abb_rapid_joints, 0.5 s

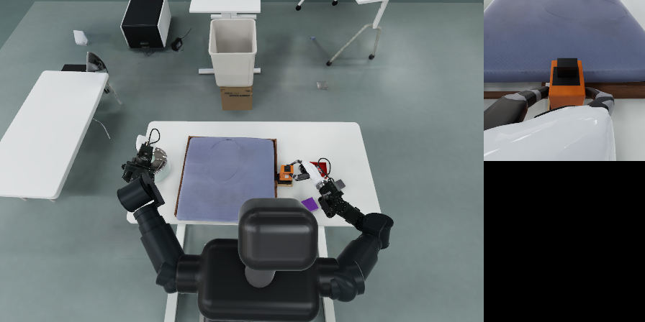R joints 49 -31 9 61 -48 -20 15, 507 -161 116, 3 86 -51, 100 -2 2, 39, tips 9 150 166, 7 204 172, -6 152 121, -27 157 118, -48 161 114. L joints -99 34 68 -48 53 7 -2, 542 503 177, 4 26 -97, 99 -16 0, 47, tips 38 120 189, 41 181 195, 43 128 145, 61 132 143, 79 133 137. Camera -109 29 1241, 50 3 -86, 4 -100 -1
T_ROB_R: MoveAbsJ [49.0,-30.7,8.6,61.4,-47.9,-19.6,15.4], vmax, fine, tool0;
T_ROB_R: g_MoveTo 39.0;
T_ROB_R: Set_thumb [9.1,150.0,166.1];
T_ROB_R: Set_index [7.1,204.4,172.4];
T_ROB_R: Set_middle [-5.7,151.5,121.2];
T_ROB_R: Set_ring [-27.3,157.1,117.9];
T_ROB_R: Set_little [-48.2,160.9,114.1];
T_ROB_L: MoveAbsJ [-98.7,34.4,67.8,-48.5,52.6,6.9,-2.0], vmax, fine, tool0;
T_ROB_L: g_MoveTo 47.4;
T_ROB_L: Set_thumb [37.7,120.2,189.5];
T_ROB_L: Set_index [41.0,180.7,195.2];
T_ROB_L: Set_middle [42.9,128.4,145.5];
T_ROB_L: Set_ring [61.5,132.3,142.6];
T_ROB_L: Set_little [78.6,133.3,136.9];

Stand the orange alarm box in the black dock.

T_ROB_R: MoveAbsJ [48.5,-29.3,8.4,59.1,-48.0,-19.3,16.7], vmax, fine, tool0;
T_ROB_R: g_MoveTo 0.0;
T_ROB_R: Set_thumb [9.1,149.6,166.3];
T_ROB_R: Set_index [7.1,204.9,172.4];
T_ROB_R: Set_little [-48.2,160.9,114.0];
T_ROB_L: g_MoveTo 53.3;
T_ROB_L: Set_thumb [37.5,120.9,189.2];
T_ROB_L: Set_index [41.0,180.3,195.2];
